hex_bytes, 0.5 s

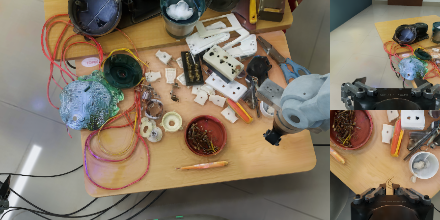R 266 1026 235, 1 100 -1, 63 0 77, 14. L -359 825 120, 7 59 80, 99 4 -11, 104. Camera 1073, 0 96 29, 100 0 0

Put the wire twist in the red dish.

A9164E7D9809806B56FFF800800800800800800000
